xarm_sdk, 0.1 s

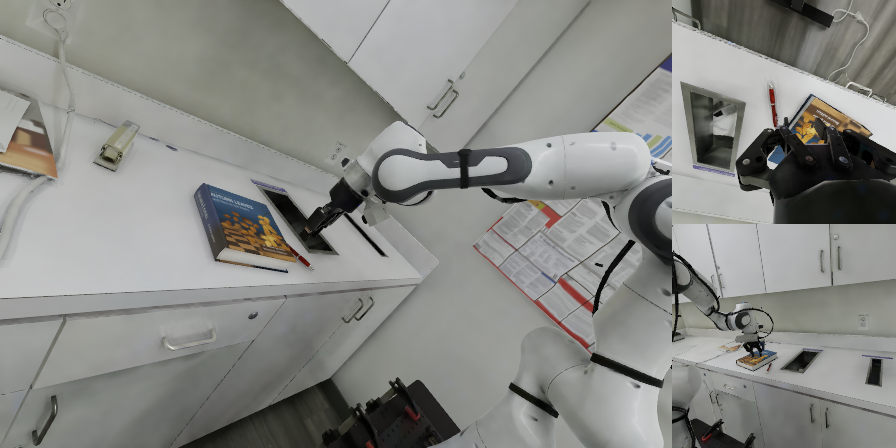R 580 114 103, 14 1 -99, -30 95 -3, 50. Camera 167 750 404, 48 -83 -30, -59 -56 58
arm.set_servo_cartesian([579.5, 114.3, 103.0, -178.1, 7.6, -162.5])
arm.set_gripper_position(489)

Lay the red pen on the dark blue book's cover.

arm.set_servo_cartesian([610.1, 71.7, 89.4, -179.5, 1.0, -159.0])
arm.set_gripper_position(485)
